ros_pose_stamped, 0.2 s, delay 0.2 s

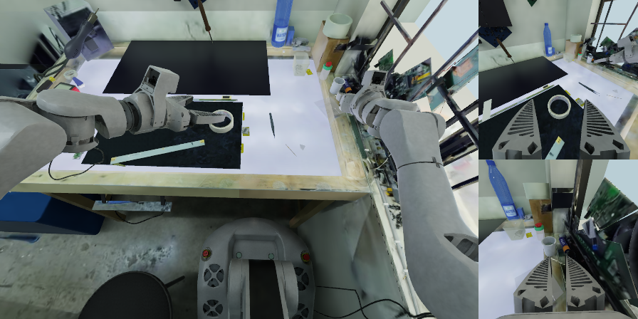R 819 -306 35, 83 -14 -54, -16 -99 0, 36. L 648 194 126, 67 -46 -59, -57 -82 0, 119. Camera 233 75 551, 49 2 -87, 4 -100 -1
right_pose: {position: {x: 0.8192, y: -0.3058, z: 0.0350}, orientation: {x: 0.876, y: -0.071, z: 0.476, w: 0.040}}
right_gripper: {position: 0.0356}
left_pose: {position: {x: 0.6479, y: 0.1937, z: 0.1262}, orientation: {x: 0.850, y: -0.265, z: 0.434, w: 0.137}}
left_gripper: {position: 0.1185}

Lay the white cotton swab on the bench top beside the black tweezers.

right_pose: {position: {x: 0.8271, y: -0.3069, z: 0.0301}, orientation: {x: 0.875, y: -0.081, z: 0.475, w: 0.046}}
right_gripper: {position: 0.0364}
left_gripper: {position: 0.1197}
